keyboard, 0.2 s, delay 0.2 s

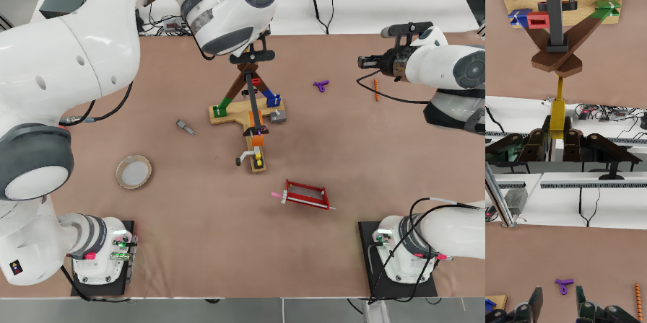R 397 614 580, -13 68 72, 99 2 16, 38. L 0 560 618, -6 82 57, -99 3 -14, 14. Camera 934, -1 94 35, 100 1 0

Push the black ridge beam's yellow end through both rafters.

L> r1 x14
